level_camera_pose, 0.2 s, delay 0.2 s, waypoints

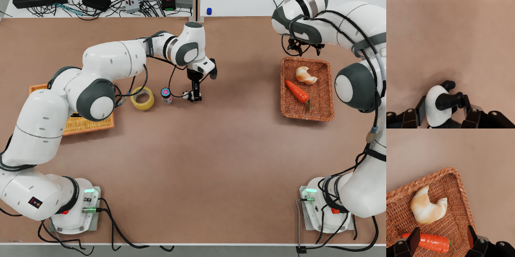R 520 867 671, 51 81 -28, 71 -59 -39, 72. L 5 1013 540, 2 93 -37, 6 -38 -92, 55. Camera 1042, -1 94 34, 100 1 0
R630717418551581472571441461072 L501753385502593463506462408055

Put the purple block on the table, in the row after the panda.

R630716418551581472571441461072 L501753385502593463507463407077
